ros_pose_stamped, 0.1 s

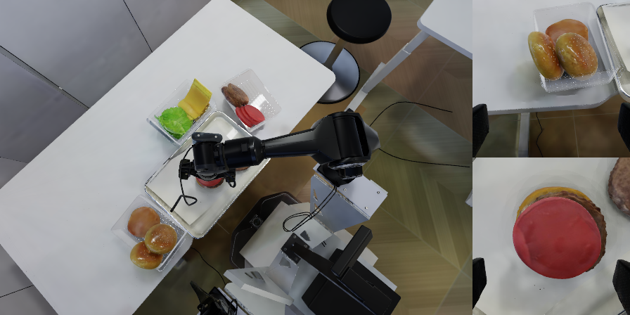R 282 23 95, 13 8 -99, -75 -65 -15, 98. L 94 293 155, 80 4 -60, 0 -100 -7, 100. Camera 143 42 745, 16 -17 -97, -73 -68 0
right_pose: {position: {x: 0.2824, y: 0.0226, z: 0.0947}, orientation: {x: -0.907, y: 0.415, z: -0.044, w: 0.064}}
right_gripper: {position: 0.0984}
left_pose: {position: {x: 0.0938, y: 0.2933, z: 0.1554}, orientation: {x: -0.893, y: 0.017, z: -0.448, w: 0.032}}
left_gripper: {position: 0.0996}

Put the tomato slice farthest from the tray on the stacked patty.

right_pose: {position: {x: 0.2706, y: -0.0171, z: 0.1065}, orientation: {x: -0.896, y: 0.439, z: -0.040, w: 0.058}}
right_gripper: {position: 0.0996}
left_pose: {position: {x: 0.0939, y: 0.2932, z: 0.1556}, orientation: {x: -0.893, y: 0.017, z: -0.448, w: 0.032}}
